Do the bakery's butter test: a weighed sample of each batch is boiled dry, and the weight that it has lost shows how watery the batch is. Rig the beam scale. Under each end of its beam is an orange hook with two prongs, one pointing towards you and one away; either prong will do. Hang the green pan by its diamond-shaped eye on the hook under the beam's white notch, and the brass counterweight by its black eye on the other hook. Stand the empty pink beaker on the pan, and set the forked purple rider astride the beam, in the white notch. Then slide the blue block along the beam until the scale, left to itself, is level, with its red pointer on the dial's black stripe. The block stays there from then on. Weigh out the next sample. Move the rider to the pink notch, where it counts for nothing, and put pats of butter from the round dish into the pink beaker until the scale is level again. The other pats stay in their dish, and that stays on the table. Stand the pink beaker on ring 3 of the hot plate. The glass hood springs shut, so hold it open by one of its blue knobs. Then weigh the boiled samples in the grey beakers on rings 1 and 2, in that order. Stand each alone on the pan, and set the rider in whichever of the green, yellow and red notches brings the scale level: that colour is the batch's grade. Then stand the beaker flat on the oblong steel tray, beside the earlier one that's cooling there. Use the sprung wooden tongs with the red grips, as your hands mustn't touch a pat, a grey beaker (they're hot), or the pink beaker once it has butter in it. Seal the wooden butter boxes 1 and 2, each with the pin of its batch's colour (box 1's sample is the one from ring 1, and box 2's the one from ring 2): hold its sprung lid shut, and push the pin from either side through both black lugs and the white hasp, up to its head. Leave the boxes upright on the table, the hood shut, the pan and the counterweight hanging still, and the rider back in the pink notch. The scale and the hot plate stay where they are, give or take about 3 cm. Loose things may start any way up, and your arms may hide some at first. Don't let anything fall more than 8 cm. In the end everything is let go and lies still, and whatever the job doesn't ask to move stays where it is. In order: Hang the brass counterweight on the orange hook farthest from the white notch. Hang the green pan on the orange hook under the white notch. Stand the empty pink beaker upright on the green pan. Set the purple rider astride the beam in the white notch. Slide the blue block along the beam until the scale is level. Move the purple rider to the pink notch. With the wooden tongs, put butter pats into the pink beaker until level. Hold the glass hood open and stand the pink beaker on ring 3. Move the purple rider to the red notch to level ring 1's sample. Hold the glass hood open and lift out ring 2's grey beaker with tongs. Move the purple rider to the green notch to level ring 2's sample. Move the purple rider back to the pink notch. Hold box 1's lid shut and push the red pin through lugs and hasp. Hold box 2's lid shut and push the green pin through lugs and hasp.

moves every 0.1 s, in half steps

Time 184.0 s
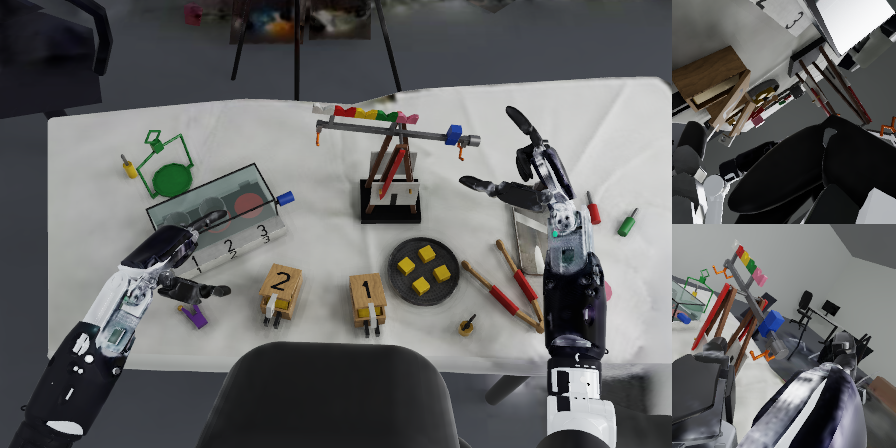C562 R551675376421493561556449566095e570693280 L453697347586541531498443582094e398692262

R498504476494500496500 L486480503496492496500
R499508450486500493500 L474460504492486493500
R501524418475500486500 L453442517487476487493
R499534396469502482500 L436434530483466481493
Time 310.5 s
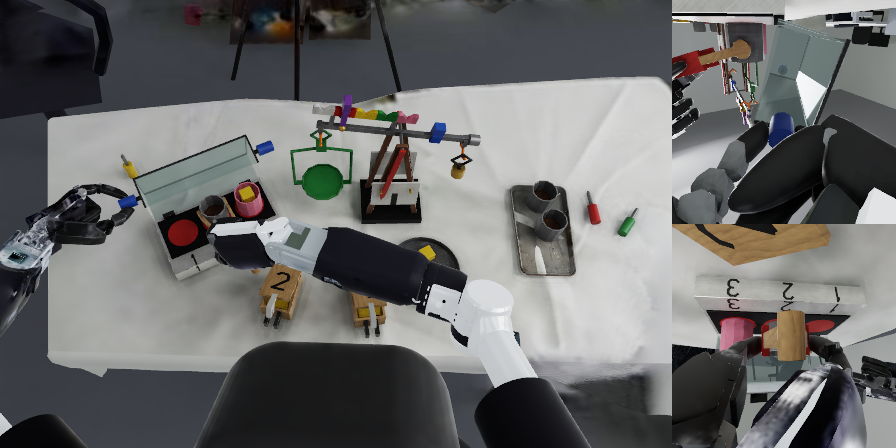C562 R454706356455569557419495442038e537670309 L412700369590500544456500590015e392654288

R498498498500500500468
R500500500500500500468
R500500500500500500468
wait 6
R505486492
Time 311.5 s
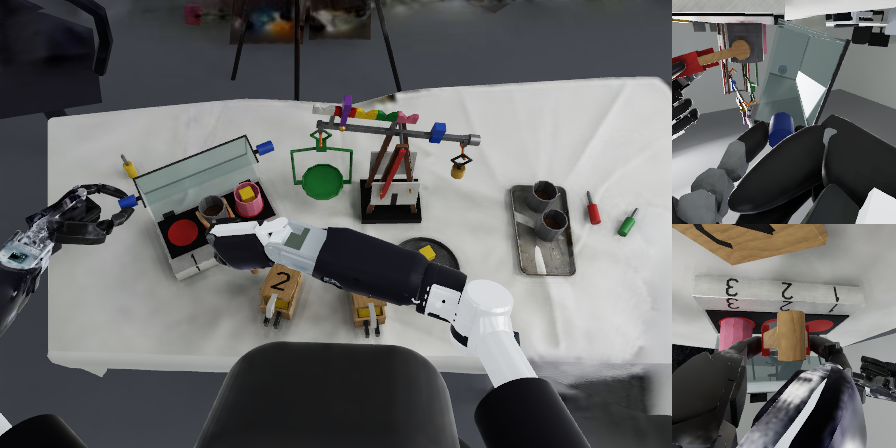C562 R454705355455569557419495442038e538670309 L412700369590500544456500590015e392654288

R511470481
R528476466
R537486452
R556478440500510500490
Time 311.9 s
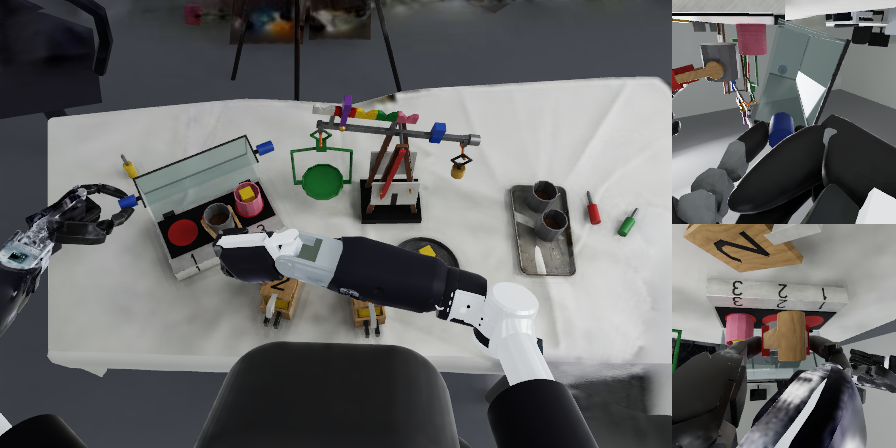C562 R460700347455568558418495443038e547672307 L412700369590500544456500590015e392654288

R570462433500518500490
R595456452498528502490 L507502486
R614458471500538502490 L512502473
R617484515500540500490 L519512459500502502491
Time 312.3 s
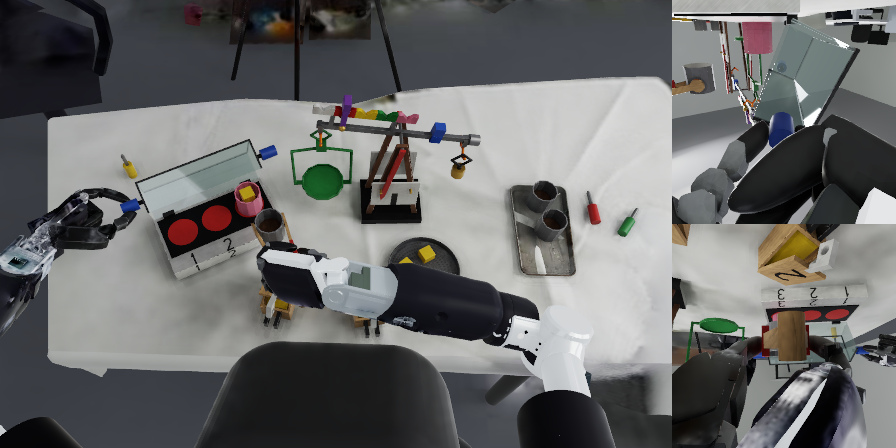C562 R479691339469567567408495462038e562675302 L414699366590499545455499590015e390653286

R611508549498536500490e570492471 L523522448
R586518559500528500490e549486483 L523532446
R561520552500520500490 L521540451
R530512528500510500490 L519550455
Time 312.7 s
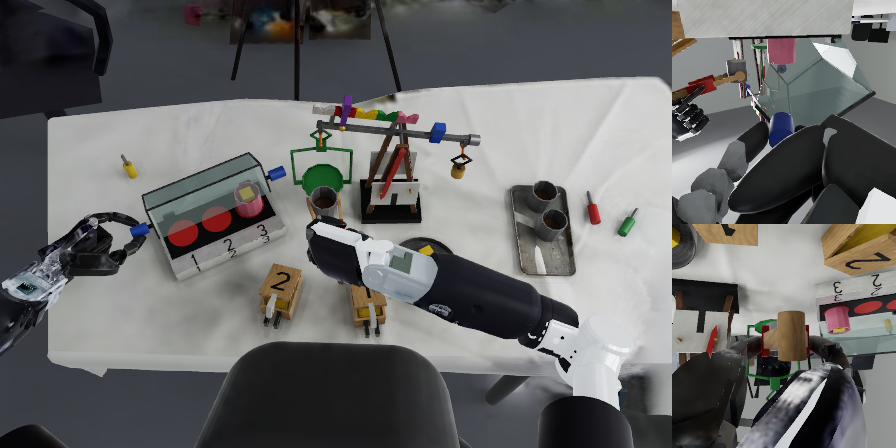C562 R494693349481567571402495479038e571674298 L418704357589499545455498589015e388651282

R513504509 L519554459496504500491
L514550469494504500491
L511542479494502500491
L507528486496502502504
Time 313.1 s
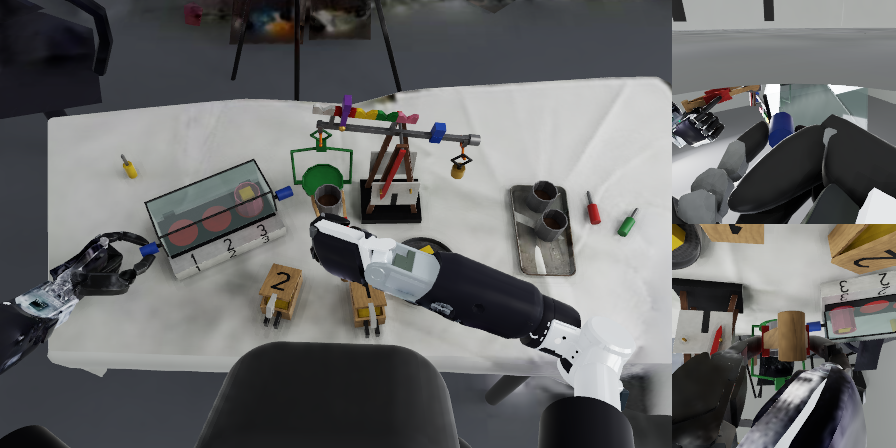C562 R495694350481567571402495479038e571674298 L420711353590499544456498590015e388654282

L505520490
L503514492496502500516
L504512494496502500516
L504512494496502502507
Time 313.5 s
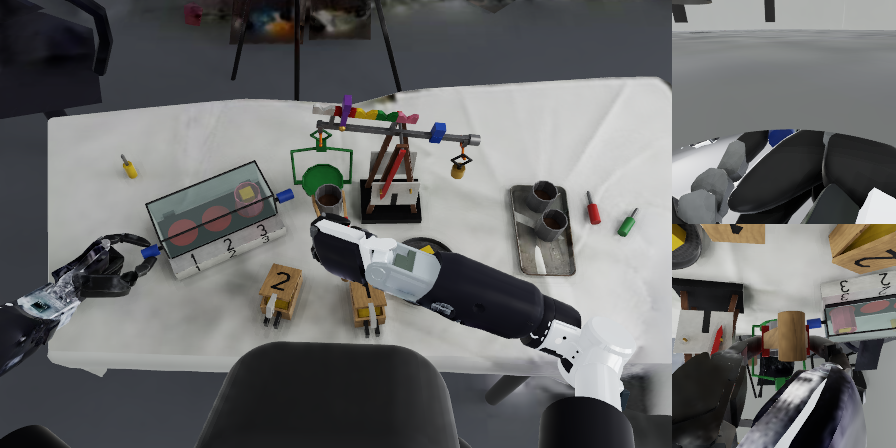C562 R495694350481567572402495479038e571674298 L420711353590499544456499590019e388654282

L502512494
L502508494
L500506496
L500504496498500500525
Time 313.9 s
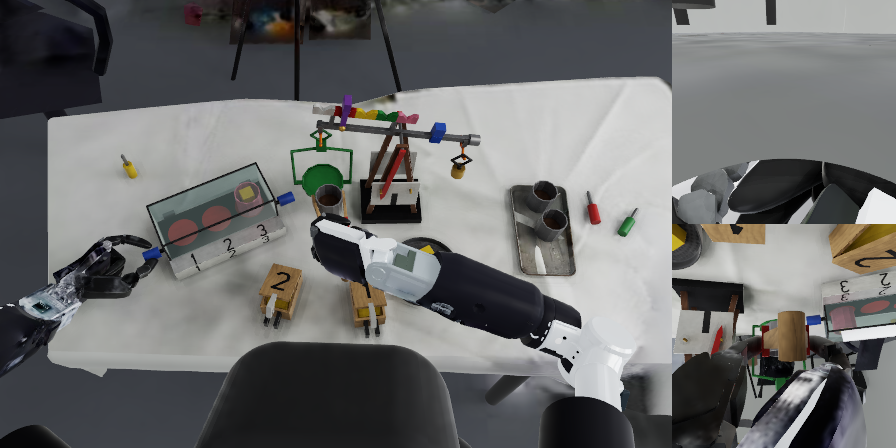C562 R495694350481567572402495480038e571674298 L421712352590500544456499590019e388654282

L500504498498500500525
L500502498500500500513
L500500498500500500505
hold
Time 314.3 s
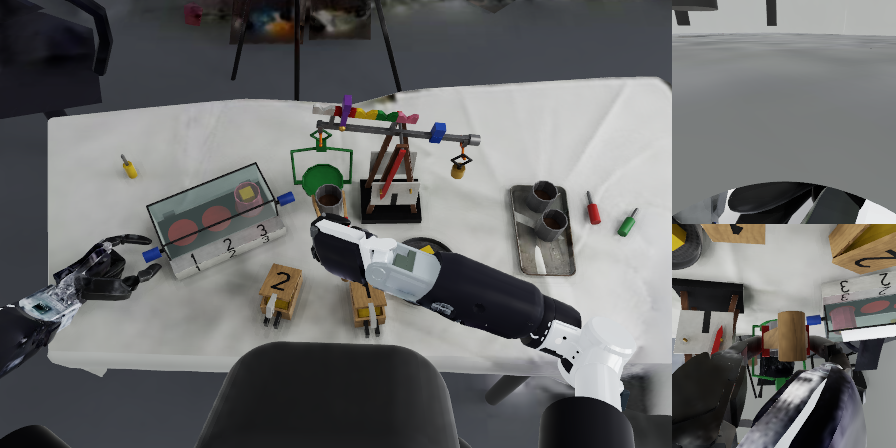C562 R495694350481567572402495480038e571674298 L420713352590500544456500590040e388654282

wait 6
R497504514 L481492491
R494506528 L463484482
R492506535 L484454493498508504500
R492504537 L514428505495516508500
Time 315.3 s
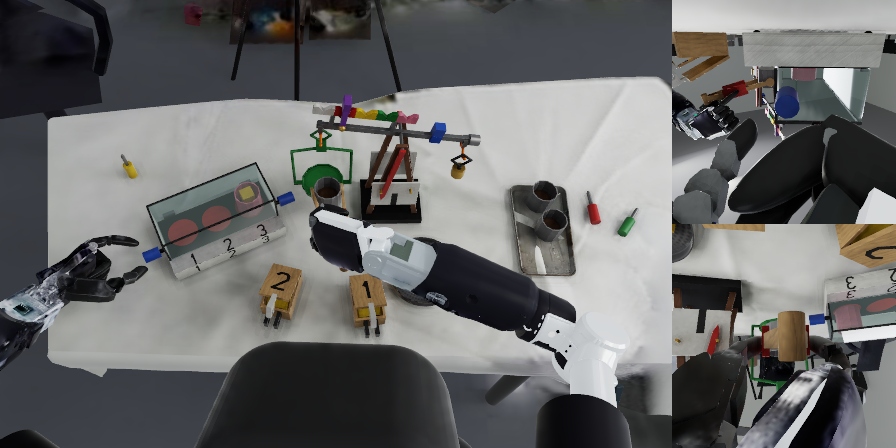C562 R494695355481568571402495480038e569673300 L417707350592504540460501592040e387650279

R492502537 L546404523497522510500
R490500537 L564396532497524514500
R490500537 L577396537497524516500
R492498537 L577398537497524516500
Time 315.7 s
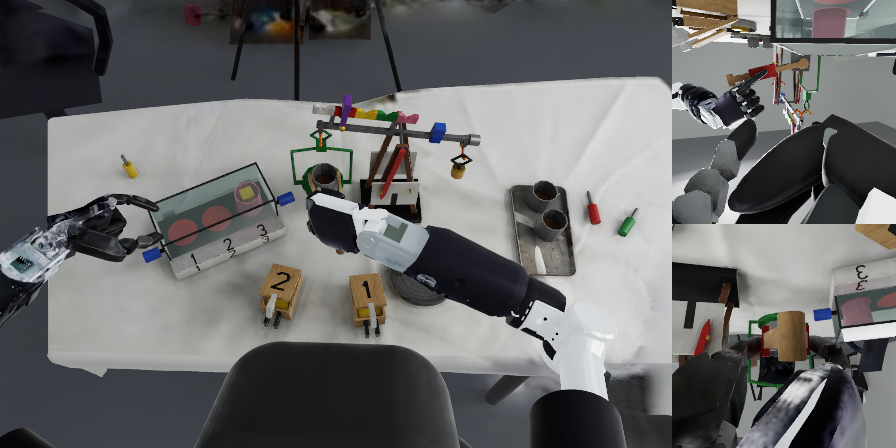C562 R493697362481568571402495479038e566672302 L430688356596517524475503597040e387642280

R494502528 L581402537499522518500
R493508520 L587404539499520520500e522486537
R495512510 L593408538500520524505e531488548
R496512502 L593416540500518524505
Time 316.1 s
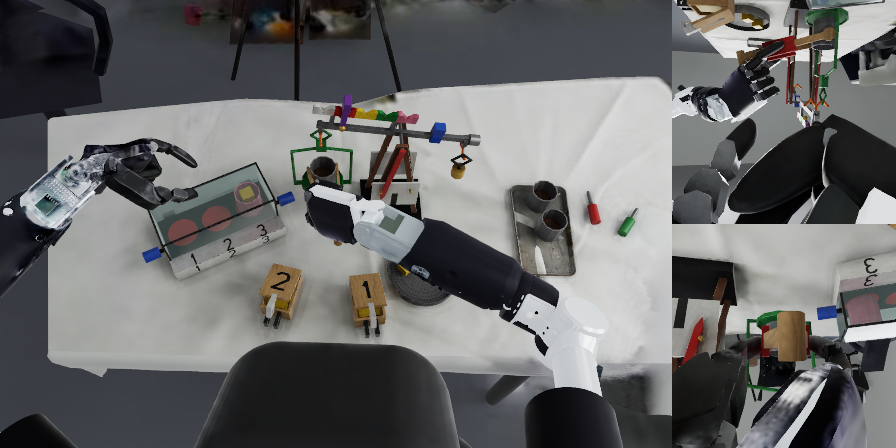C562 R493698366481567572402495480038e564672303 L445673362594532512487503599041e391638286

R498512500 L597422542500514526505
R498514500 L601426544500512528500
R498510500 L607436543502508528500
R498504500 L611444543504504528500
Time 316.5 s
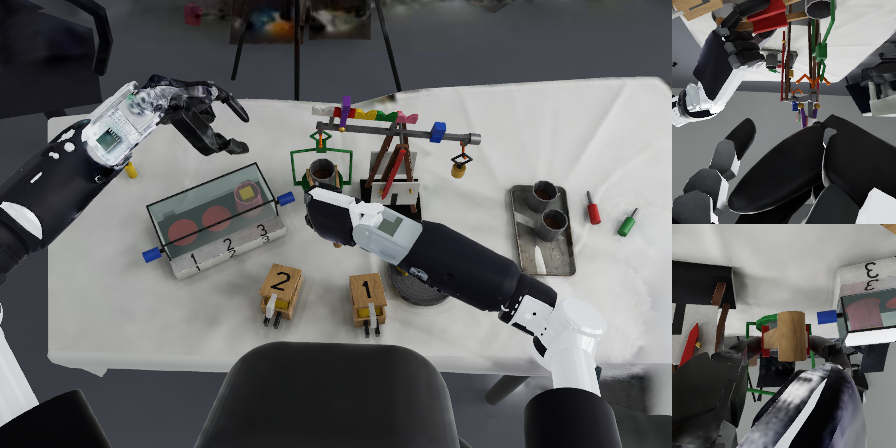C562 R492700366481567572402495480038e563672303 L467658372585553505493502600042e407631301

R500502500500500500508 L611458543504498528500
L609466543504496528500
R502502500500500500521 L588484532503496520500
R504500500500500500521 L570494524505494514500
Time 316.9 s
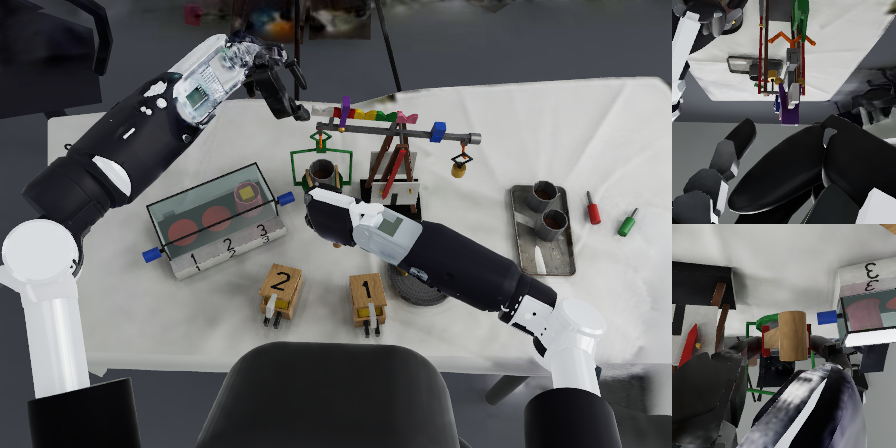C562 R492700366481567572402495479040e563672303 L485653380575566508490499599042e426626310

R502500500500500500508 L533500514503496508500
L512498503
hold
hold
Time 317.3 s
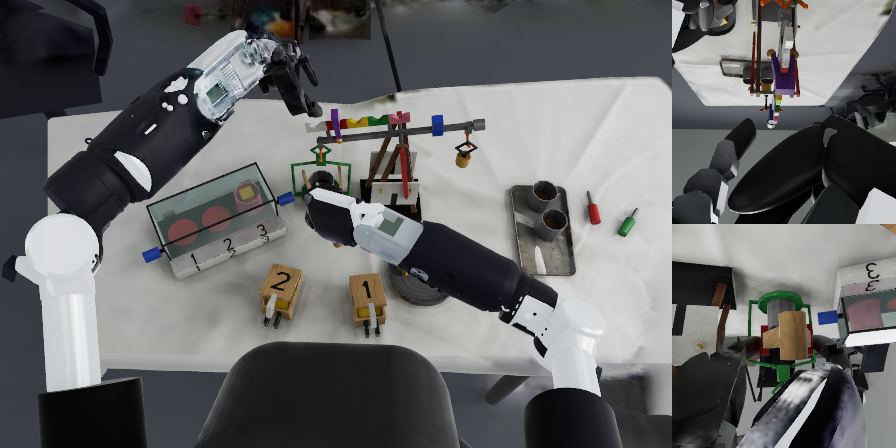C562 R493700366481567572402495480046e563672303 L488653381572568510488498599042e430626312

hold
hold
hold
hold
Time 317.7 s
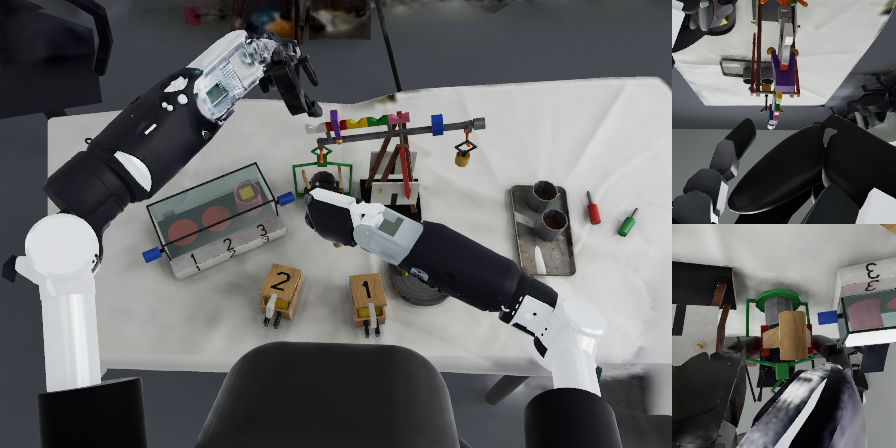C562 R493700366481567572402495480046e564672303 L488653381572568510488498599042e430627312

hold
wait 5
R503496484 L500512500501498484500
R506494466 L498526500500496470500
R509494459 L490538499498496466500
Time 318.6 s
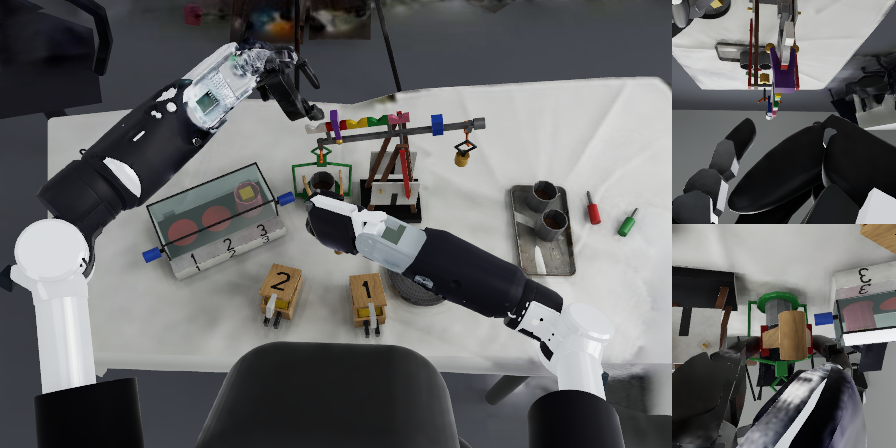C562 R493699363481567572402494479046e565673302 L489655381579560512487498599042e427630312

R509494459 L492538499498496464500
R507494459 L498540500498496468500
R507494459 L506542502498496474500
R504498476 L518532501499498486496
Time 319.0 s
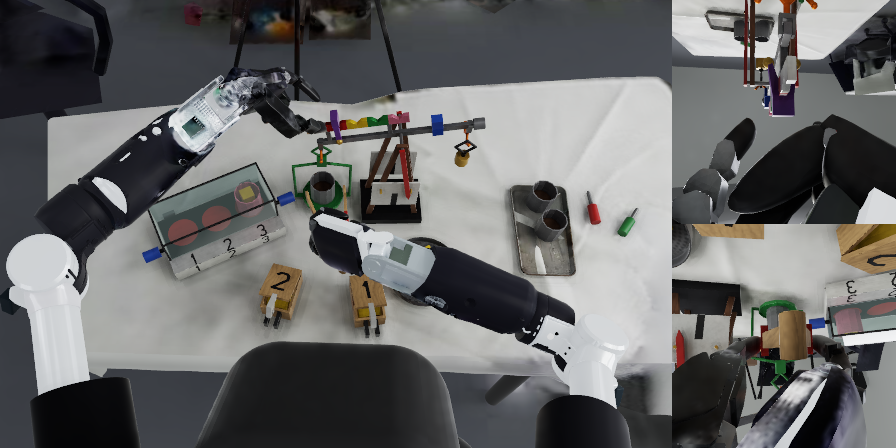C562 R494698354481567572402494479046e570674299 L489662382590540514484501599042e421639312

R504502494 L524526502
L526514502498500498493
L522512503498500498494
L514506501500500500477
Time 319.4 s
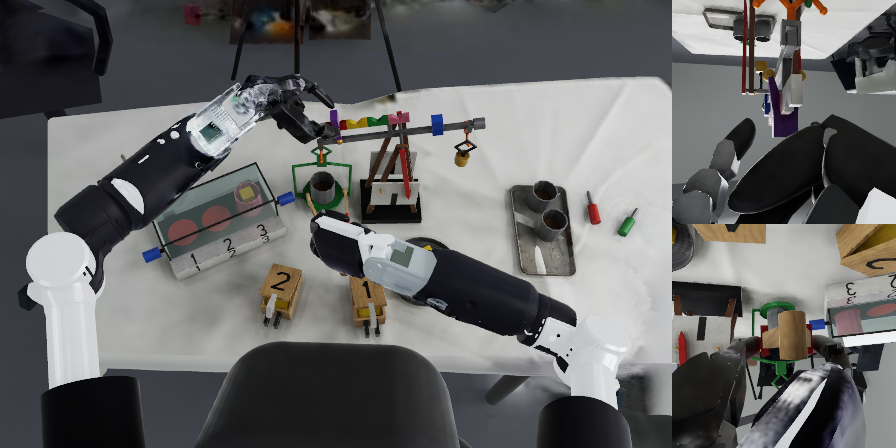C562 R495698353481567572402494479046e570675298 L494666382591539514484502599033e424642313

L504504502500500500480
L498502502500498500479
L500502500500498500486
L500502500500500500492
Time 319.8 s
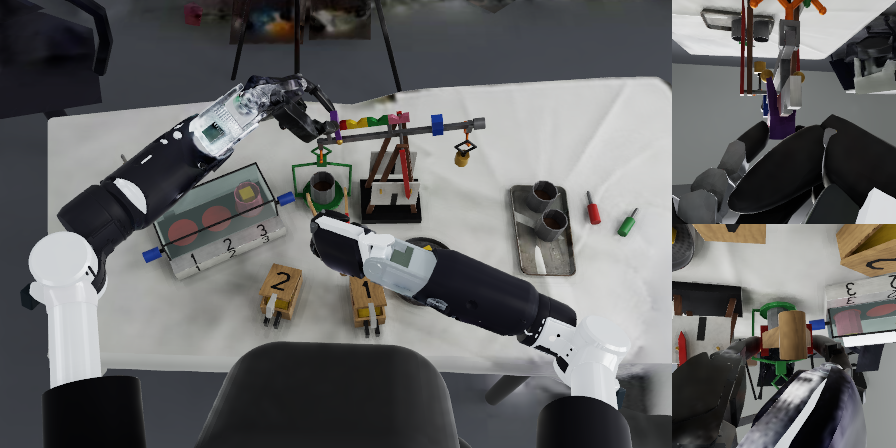C562 R495698353481567572402494479046e570675298 L494666382591539514484502599015e425642314

L500502498500500500492
L500502500500500500492
L500500500
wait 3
L506486500499502510492
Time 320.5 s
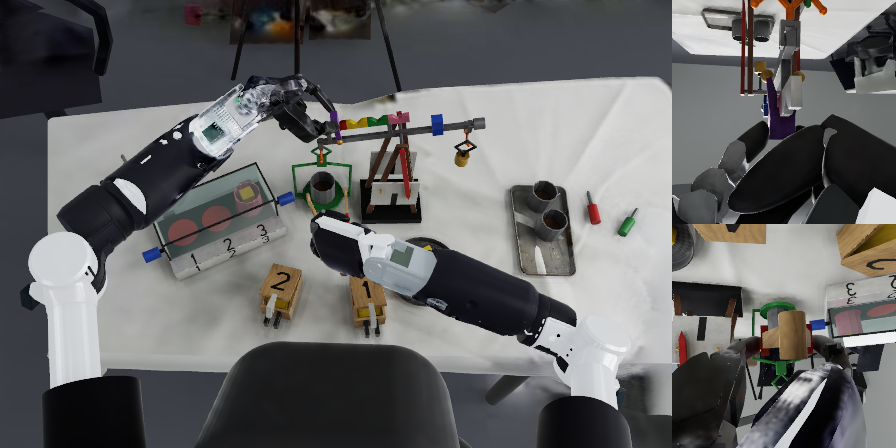C562 R495698353481567572402495479046e570675298 L494666382591540514484502599015e425641314

L512470499499504520492
L518456501502506526492
L518452503504506526492
L518444503504504524492
